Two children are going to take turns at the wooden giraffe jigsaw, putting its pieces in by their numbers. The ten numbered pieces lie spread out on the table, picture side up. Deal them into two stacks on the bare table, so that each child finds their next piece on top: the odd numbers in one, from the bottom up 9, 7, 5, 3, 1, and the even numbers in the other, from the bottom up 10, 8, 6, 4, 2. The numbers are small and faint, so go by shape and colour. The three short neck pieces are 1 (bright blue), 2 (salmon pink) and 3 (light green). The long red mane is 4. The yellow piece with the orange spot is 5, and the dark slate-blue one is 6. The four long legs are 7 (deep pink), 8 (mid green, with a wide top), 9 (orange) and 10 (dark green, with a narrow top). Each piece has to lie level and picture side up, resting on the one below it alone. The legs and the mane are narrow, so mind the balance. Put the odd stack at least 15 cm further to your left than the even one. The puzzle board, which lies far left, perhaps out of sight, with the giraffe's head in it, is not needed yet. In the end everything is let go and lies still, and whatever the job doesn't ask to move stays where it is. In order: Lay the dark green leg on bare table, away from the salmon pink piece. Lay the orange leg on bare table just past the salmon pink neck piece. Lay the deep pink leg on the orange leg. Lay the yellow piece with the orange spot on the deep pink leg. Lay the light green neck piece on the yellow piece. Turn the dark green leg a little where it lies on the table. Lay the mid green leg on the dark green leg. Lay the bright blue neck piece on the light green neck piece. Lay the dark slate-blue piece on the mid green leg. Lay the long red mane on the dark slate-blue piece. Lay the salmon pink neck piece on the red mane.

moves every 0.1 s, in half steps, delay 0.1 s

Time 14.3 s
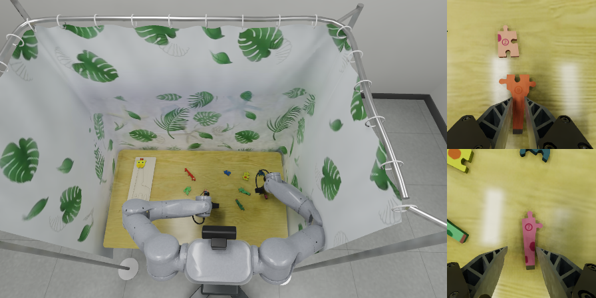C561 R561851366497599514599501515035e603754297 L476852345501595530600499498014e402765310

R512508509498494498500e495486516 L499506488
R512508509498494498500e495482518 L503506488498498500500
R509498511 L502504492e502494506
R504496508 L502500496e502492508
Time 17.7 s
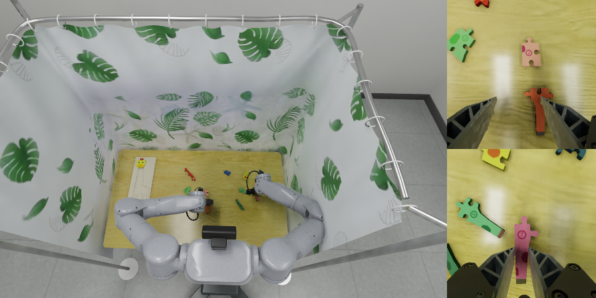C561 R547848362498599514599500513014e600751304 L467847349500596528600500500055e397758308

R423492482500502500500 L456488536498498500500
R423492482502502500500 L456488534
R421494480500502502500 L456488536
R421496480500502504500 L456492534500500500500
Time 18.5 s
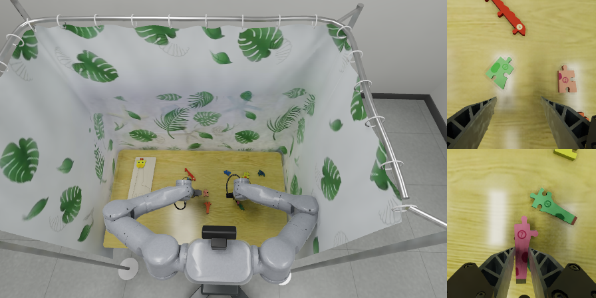C561 R519846355500599514600499505014e587758314 L451844360501597525600499499055e390751304

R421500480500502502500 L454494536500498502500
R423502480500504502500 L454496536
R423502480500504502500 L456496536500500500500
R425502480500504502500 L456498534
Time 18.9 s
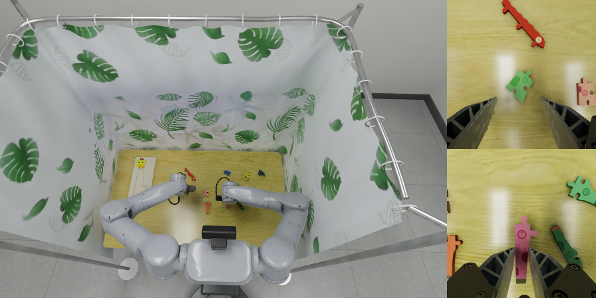C561 R505846351500599514600500501014e577762318 L442844366501597524600500498055e389749302

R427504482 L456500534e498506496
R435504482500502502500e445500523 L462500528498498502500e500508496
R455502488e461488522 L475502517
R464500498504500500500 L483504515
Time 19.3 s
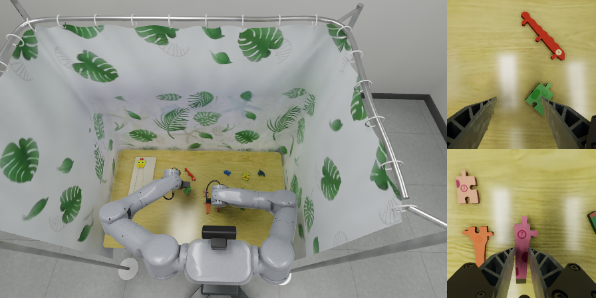C561 R492848346500599513600500498014e567765322 L434844372500597523600500498055e389750302

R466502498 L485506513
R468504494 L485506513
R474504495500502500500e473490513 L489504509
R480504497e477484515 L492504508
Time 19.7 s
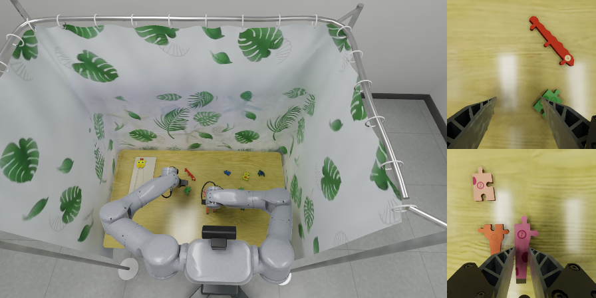C561 R486849345500599514600500497014e562765324 L431845374500597523600500499055e389750302

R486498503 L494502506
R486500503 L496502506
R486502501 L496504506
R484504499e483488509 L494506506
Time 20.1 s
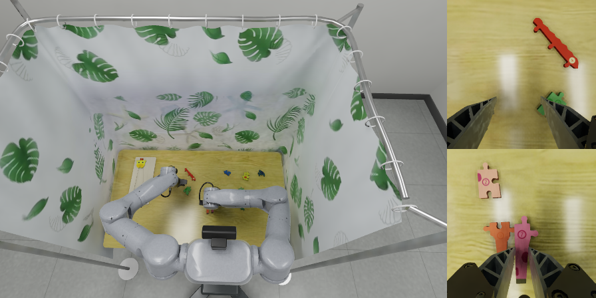C561 R484849345501599514600500497014e558763326 L430846376500597523600500499055e389750302

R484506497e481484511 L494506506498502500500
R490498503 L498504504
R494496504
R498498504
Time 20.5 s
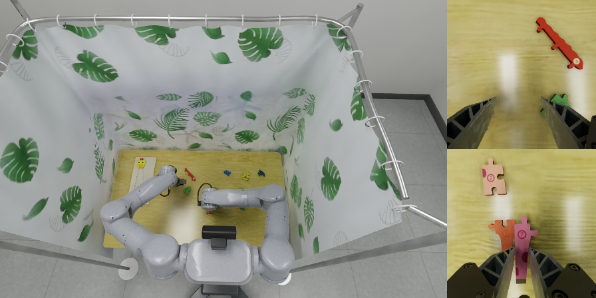C561 R482850344501599514600500497014e556762327 L429847376500597522600500498055e389750303

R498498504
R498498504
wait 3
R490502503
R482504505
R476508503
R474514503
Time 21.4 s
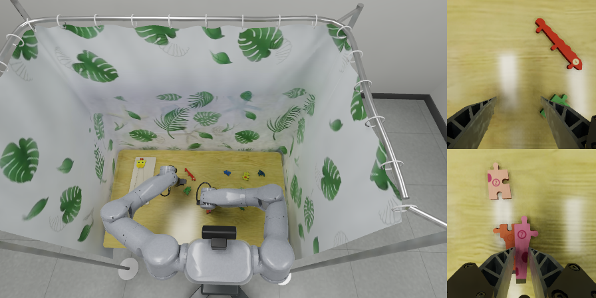C561 R480850345501599515600500497014e554762327 L429847376500597523600500498055e389750303

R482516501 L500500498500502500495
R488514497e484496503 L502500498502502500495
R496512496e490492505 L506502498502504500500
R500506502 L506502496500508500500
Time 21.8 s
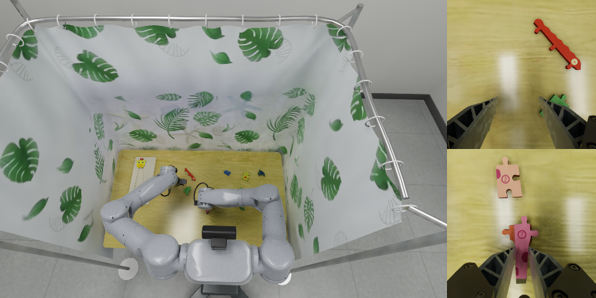C561 R476853345500599514600500497014e550762327 L429846377501597523600500497051e389750303

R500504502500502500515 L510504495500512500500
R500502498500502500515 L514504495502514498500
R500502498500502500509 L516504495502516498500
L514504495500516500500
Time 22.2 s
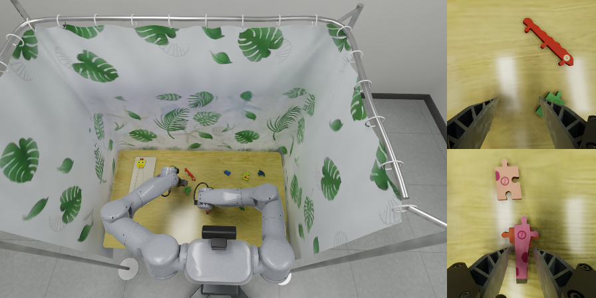C561 R476854346500599515600500496027e549762328 L431847376503597524599500488051e389750303

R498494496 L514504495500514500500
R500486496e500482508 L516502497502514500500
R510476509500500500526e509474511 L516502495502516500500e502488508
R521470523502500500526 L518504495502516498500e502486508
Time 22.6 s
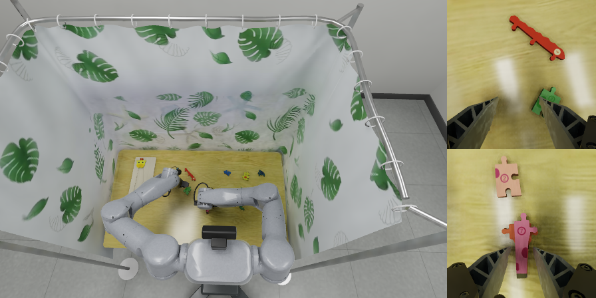C561 R477852345500599514600500496033e550760328 L434848375506597524597500478051e390750303

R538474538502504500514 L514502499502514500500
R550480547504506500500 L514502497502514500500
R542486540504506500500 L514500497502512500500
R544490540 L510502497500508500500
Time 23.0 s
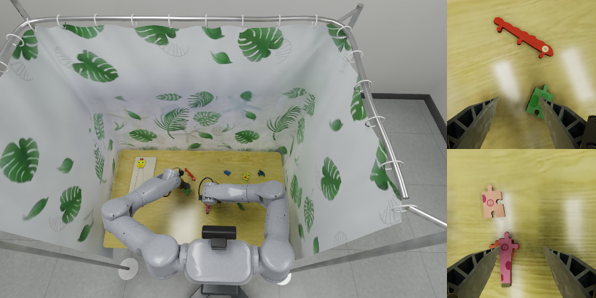C561 R484848352501599515600500493053e556756329 L436848375508597525595500468051e390749304

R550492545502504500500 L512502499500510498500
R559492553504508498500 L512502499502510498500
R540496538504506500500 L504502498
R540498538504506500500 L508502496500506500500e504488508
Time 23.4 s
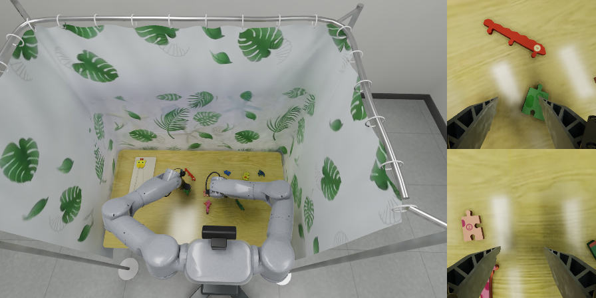C561 R493847360501599517600500491053e562753328 L438849374510596525593500463051e390748305

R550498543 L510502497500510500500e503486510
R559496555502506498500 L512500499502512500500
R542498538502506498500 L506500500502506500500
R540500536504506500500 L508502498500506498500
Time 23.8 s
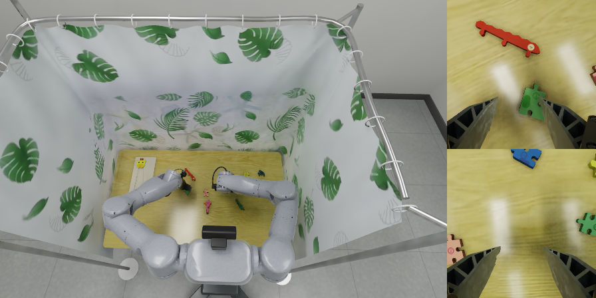C561 R502846368502598518599500488053e567752328 L440849374511596525590500457051e391747306

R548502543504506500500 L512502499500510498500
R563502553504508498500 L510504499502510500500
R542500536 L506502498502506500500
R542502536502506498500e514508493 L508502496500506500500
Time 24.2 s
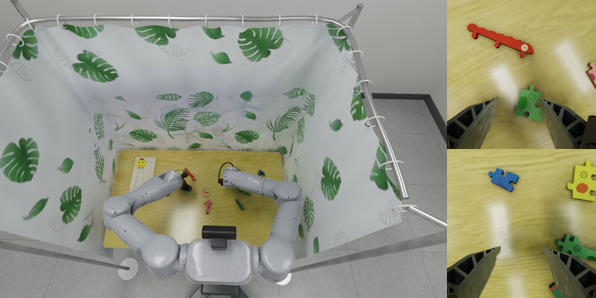C561 R510847376502598520599501485053e570751326 L441850374513596524588500453051e391747306

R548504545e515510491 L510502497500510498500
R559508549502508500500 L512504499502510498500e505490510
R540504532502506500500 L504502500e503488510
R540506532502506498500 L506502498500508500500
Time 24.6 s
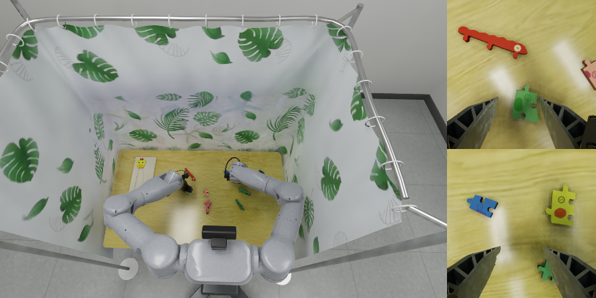C561 R520847385503598521598500482053e573752325 L442851373515596524585500448051e391746307

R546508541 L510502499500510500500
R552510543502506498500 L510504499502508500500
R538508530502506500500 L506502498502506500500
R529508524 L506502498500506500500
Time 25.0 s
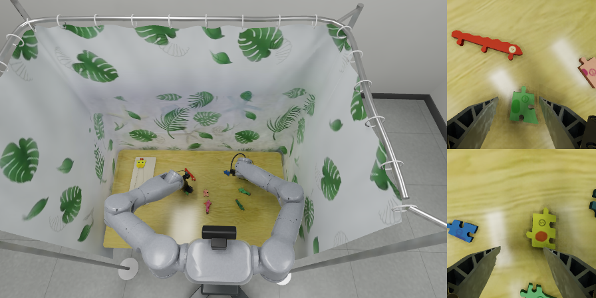C561 R528849392504597522598501480053e573752325 L444851373516596524583500444051e392745308

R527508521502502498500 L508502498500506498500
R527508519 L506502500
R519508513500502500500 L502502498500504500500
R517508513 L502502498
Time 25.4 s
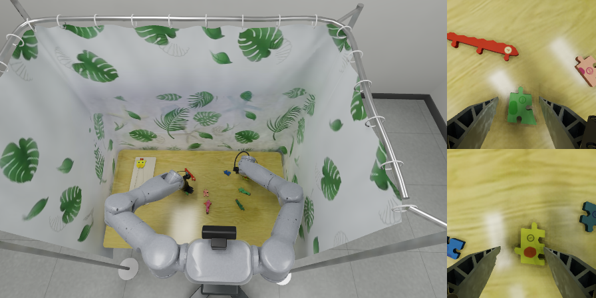C561 R533850396505597523598500478053e573752325 L445851373518596523581500441051e392745309

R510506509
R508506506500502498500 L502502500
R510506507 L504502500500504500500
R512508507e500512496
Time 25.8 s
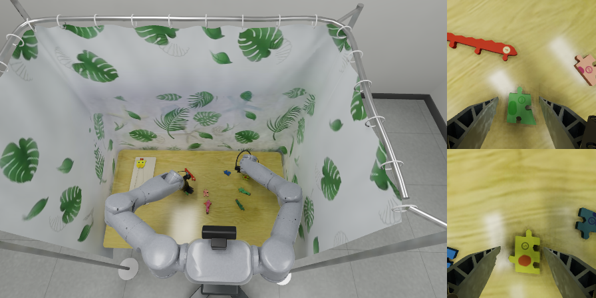C561 R535851398505597523597500477053e572753325 L445852373518596523580500440051e393745309

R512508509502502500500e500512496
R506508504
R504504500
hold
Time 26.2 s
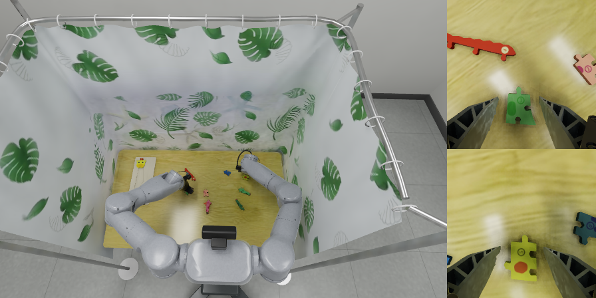C561 R536852400505597524597500477053e571754325 L445852373518596523580500439051e393745309

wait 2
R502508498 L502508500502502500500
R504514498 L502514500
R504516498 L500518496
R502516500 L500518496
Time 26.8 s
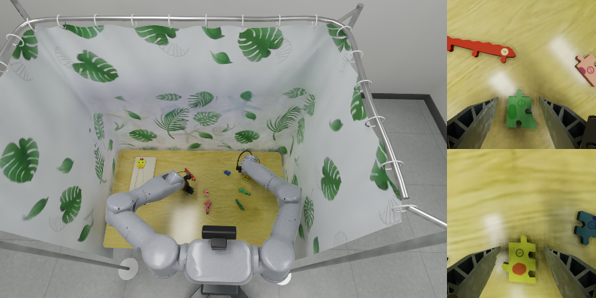C561 R537854399505597524597500477053e571755325 L445853373518595524579501438051e393746309

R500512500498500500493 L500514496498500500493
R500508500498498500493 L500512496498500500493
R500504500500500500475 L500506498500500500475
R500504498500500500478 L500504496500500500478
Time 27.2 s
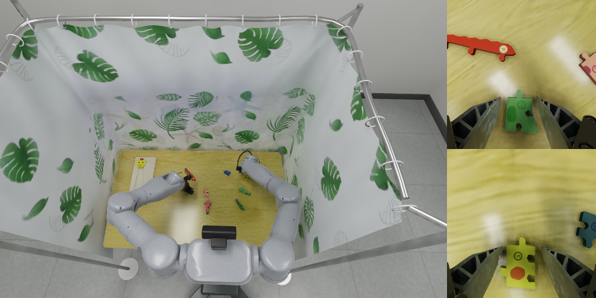C561 R537855400506597524597500477042e570756325 L445855373518595524579500439039e394747310

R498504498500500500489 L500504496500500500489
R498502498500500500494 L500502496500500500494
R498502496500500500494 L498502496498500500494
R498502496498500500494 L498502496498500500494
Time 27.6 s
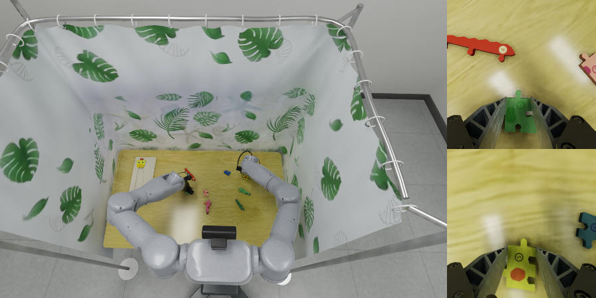C561 R537855400506597524597500477032e570756325 L446855373518595524579500438029e394747310

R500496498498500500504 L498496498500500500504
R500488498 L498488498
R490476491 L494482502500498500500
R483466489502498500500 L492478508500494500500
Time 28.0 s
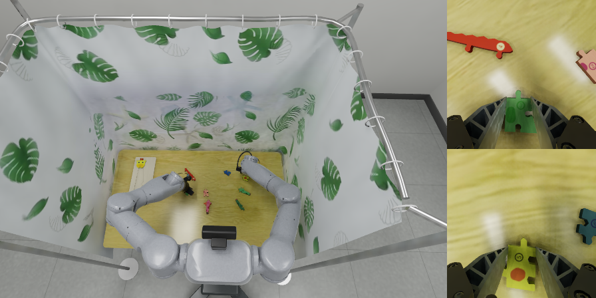C561 R537855398506597522597500477032e571756325 L445855372518596523579500438029e393746309

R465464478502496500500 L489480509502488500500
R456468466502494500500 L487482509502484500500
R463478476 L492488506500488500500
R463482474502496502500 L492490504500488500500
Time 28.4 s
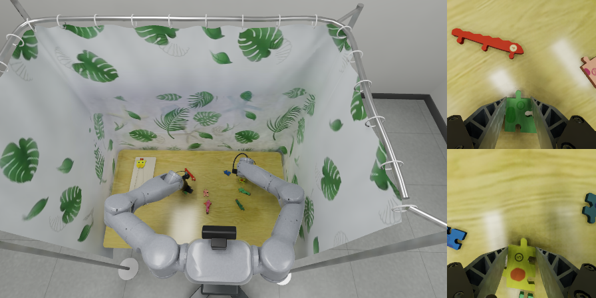C561 R530850392505597523598499480032e574753324 L443851373516596525584500445029e392745308

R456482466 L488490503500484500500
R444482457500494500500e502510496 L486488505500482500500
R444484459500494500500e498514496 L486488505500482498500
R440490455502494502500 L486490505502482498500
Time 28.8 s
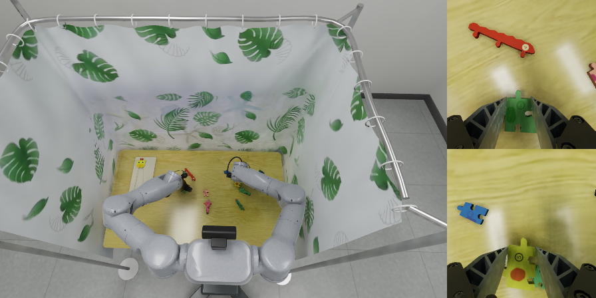C561 R521847385505597523598499483032e574754324 L441850374513596526590500455029e391745306

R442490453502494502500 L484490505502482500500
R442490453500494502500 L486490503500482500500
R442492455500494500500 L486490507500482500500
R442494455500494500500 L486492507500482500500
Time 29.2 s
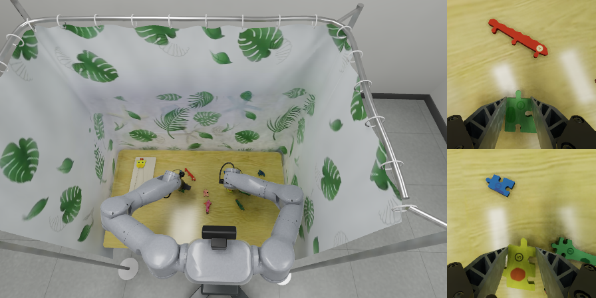C561 R510846375504597524599500486032e572756324 L437848374509596528595500468029e390745305

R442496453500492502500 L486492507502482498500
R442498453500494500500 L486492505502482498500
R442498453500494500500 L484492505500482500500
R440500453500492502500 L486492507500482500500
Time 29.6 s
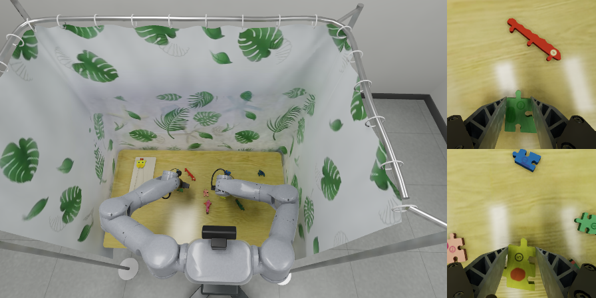C561 R499845365503597524600500490032e568758325 L434847375506596529598500481029e389745304

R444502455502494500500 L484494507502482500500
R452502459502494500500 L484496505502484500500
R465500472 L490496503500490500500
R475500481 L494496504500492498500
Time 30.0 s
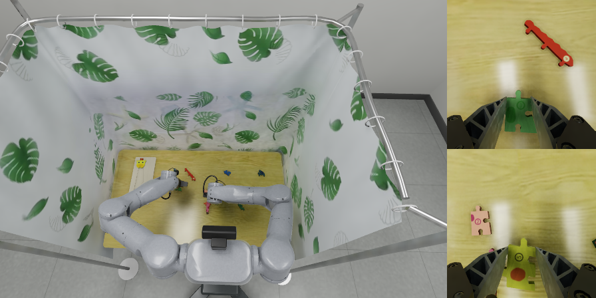C561 R489846357501597524600500494032e562760326 L431847375502596529600500492029e388745303

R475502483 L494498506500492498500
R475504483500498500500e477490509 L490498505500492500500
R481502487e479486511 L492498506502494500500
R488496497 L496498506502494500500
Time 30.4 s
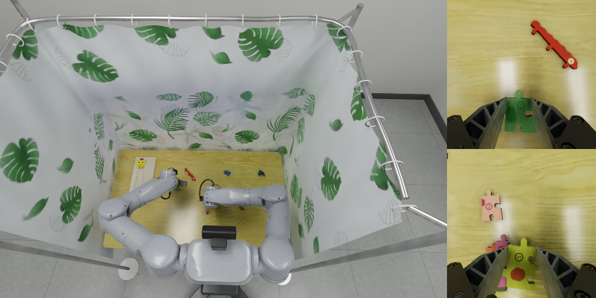C561 R484848352501597523600500496032e558761327 L430847376501596529600500497029e388746303

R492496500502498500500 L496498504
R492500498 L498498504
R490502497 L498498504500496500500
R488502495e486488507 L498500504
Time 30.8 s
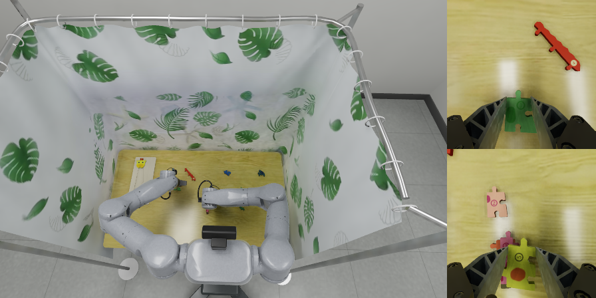C561 R482848351501597524600500497032e556760327 L429847376500596529600500500029e388746303

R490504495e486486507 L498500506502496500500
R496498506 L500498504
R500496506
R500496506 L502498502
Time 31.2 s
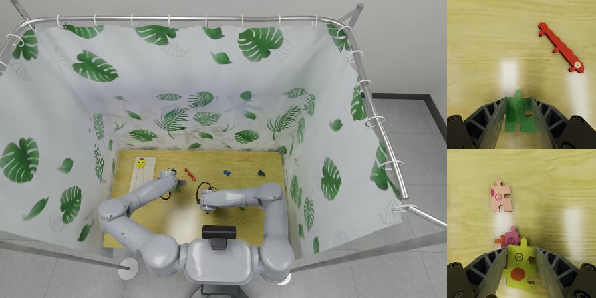C561 R480849349501597524600500497032e554759328 L428847376499595530600501502029e388746303

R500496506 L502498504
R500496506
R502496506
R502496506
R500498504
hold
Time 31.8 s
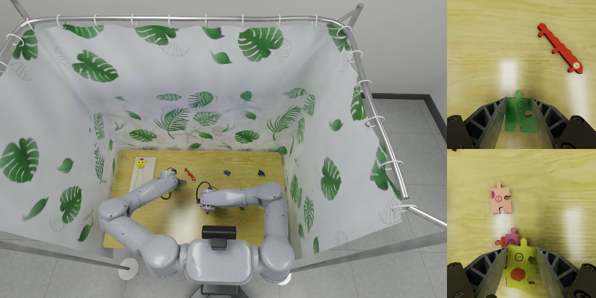C561 R480849350501597524600500497032e554759328 L429847376499595530600500502029e388746303

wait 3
R494502502500496500500
R490504503
R486508503500496500500
R484512503500494500500
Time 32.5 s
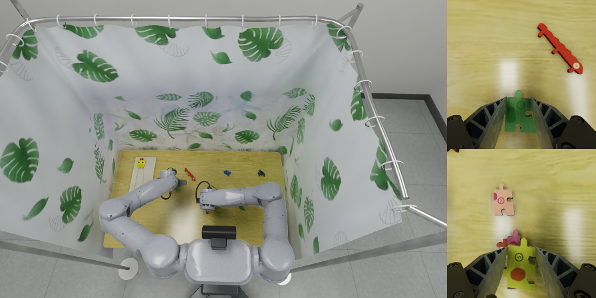C561 R479849350500597524600500498032e553759328 L429847376499595530600500502029e388746303

R488514501
R492514498
R496512496
R498510496
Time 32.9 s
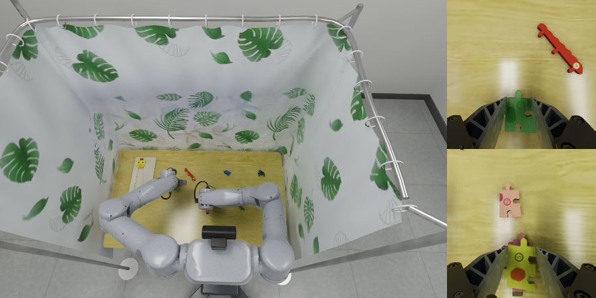C561 R477851351500597524600500500032e550759328 L429847376499595530600500502029e388746303

R500508498500498500515e496494504
R500504498500498500515e496492504
R500500502500500500509
hold
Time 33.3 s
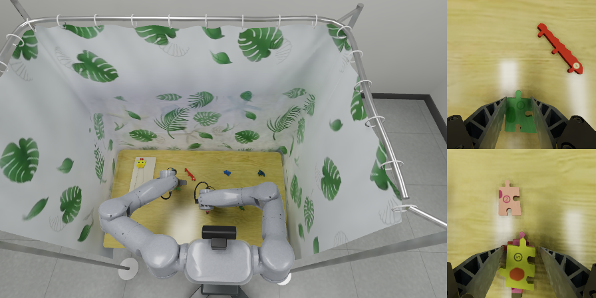C561 R477852351500597524600500501044e550759329 L429847376499595530600500502029e388746303

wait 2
R498494498
R500486498
R510476499500496500490
R520470501500492500490
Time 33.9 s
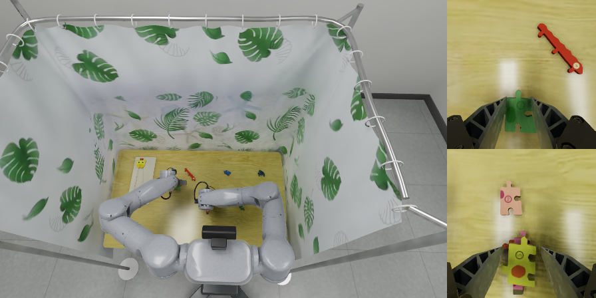C561 R477850350500597524600500501043e551758329 L429847376499595530600500502029e388746303

R544474502500484500494
R564478503502478500500
R550488505502488498500
R552494503500488498500
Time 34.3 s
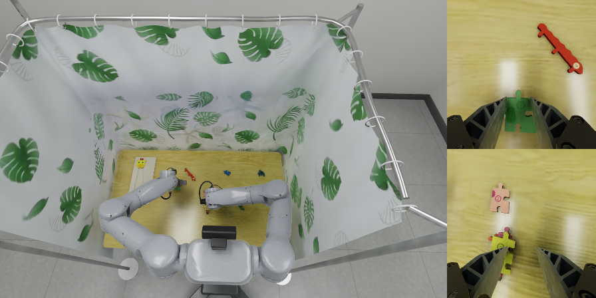C561 R485846350497597524599500513035e561753329 L429847376499595530600500502029e388746303

R562498499500478500500
R572498504500482500500
R572500502500482498500
R574504502500478498500e570488470
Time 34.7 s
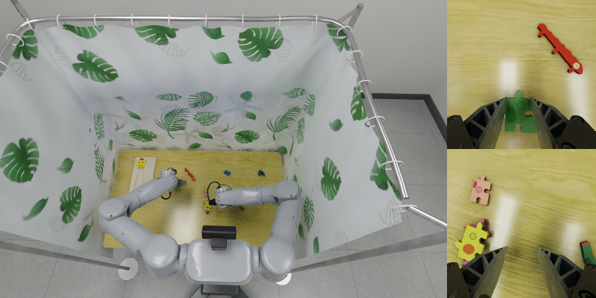C561 R496846350493597523596500527035e571749326 L429847376499595530600500502029e388746303

R570506500500482500500e566492467
R570510498498484500500
R566512496498480498500
R560510501500484500500
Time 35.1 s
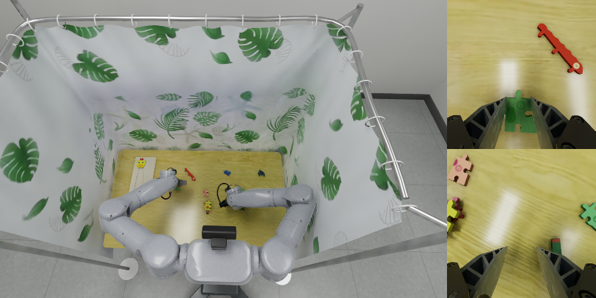C561 R509847350490597522590500543035e583746321 L429847376499595530600500502029e388746303

R540506500500492500500
R534506500500494498500
R526508499500490500500
R528510500500492500500
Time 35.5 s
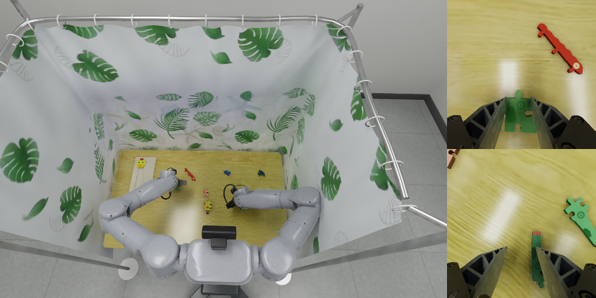C561 R517849350488597521586500550035e589744318 L429847376499595530600500502029e388746303

R524506501500494500500
R522506501
R516504503e511506489
R512504501500498498500
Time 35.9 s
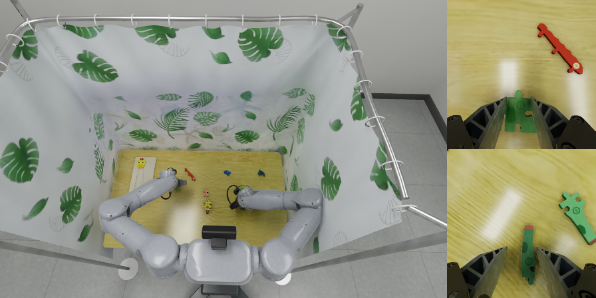C561 R521850350486597521584500554035e591744316 L429847376499595530600500502029e388746303

R512508499498496500500
R514510499498494500500
R516508501
R508504500
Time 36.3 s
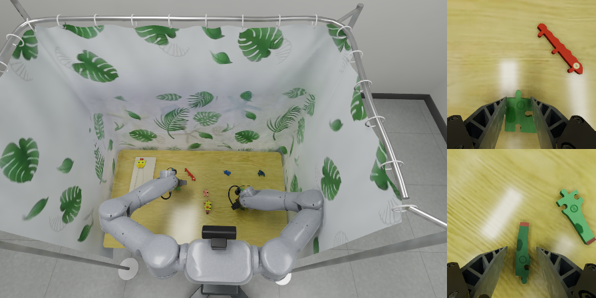C561 R523852350486597520582500557035e592744314 L429847376499595530600500502029e388746303

R504502500
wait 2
R500506500
R498512500
R496516498
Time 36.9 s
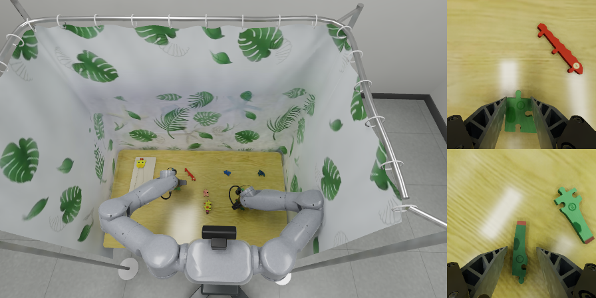C561 R524853350486597520582500557035e592744314 L429847376499595530600500502029e388746303

R496516498500502500500
R498512498500502500492
R500510498500500500492
R500506498500500500477
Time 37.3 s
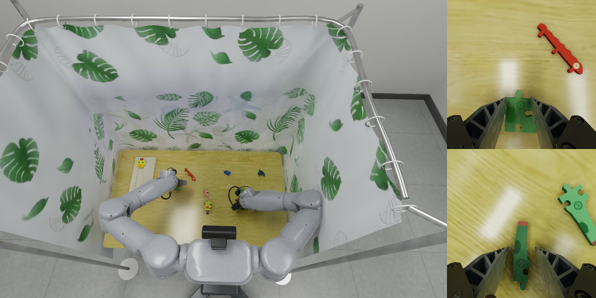C561 R523855350486597520583500556030e591746315 L429847376499595530600500502029e388746303

R500502498500500500480
R498502496498500500491
hold
hold
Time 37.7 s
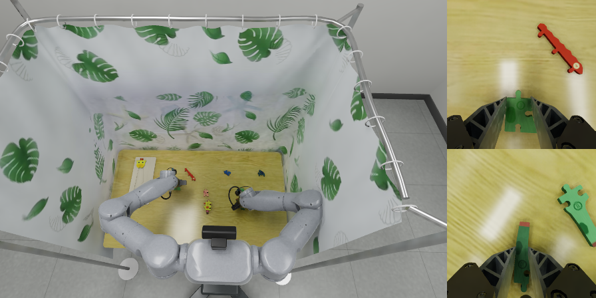C561 R523855351486597521583500556013e591746315 L429847376499595530600500502029e388746303

hold
R500494498500500500504
R500488498
R502486498500504500500
R502486502500510500500
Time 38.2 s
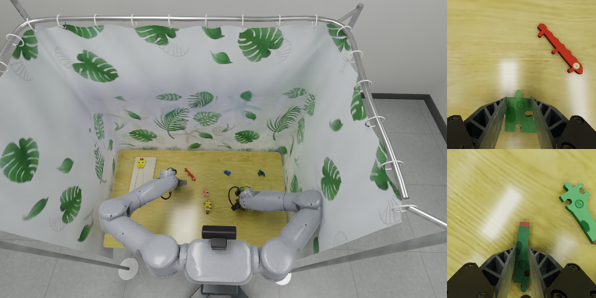C561 R523855349487597520583500556013e592746315 L429847376499595530600500502029e388746303

R500488502502518502500
R500488500502522502500
R502494494500526500500
R504494494500530500500
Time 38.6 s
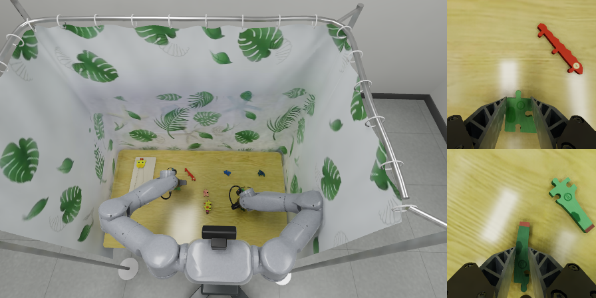C561 R524853349490597522590500543013e593746314 L429847376499595530600500502029e388746303

R502496492500530502500
R502496492502532502500e507522486
R505498490500532500500e505524488
R503500488498530500500
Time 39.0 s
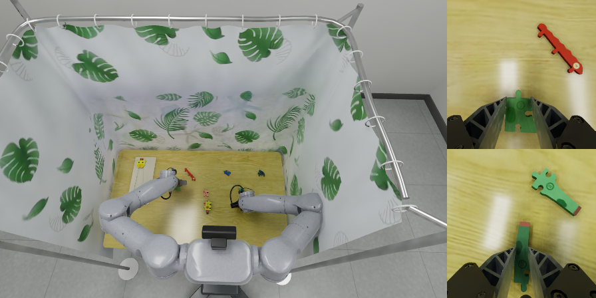C561 R526852348495597524598499521013e593749312 L429847376499595530600500502029e388746303

R502500494500524500500
R498500494502520502500
R498500496500514502500
R498500496500510500500
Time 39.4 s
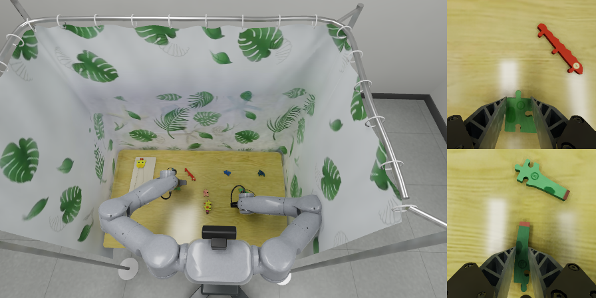C561 R527853347499597524600500504013e593752311 L429847376499595530600500502029e388746303

hold
hold
hold
hold
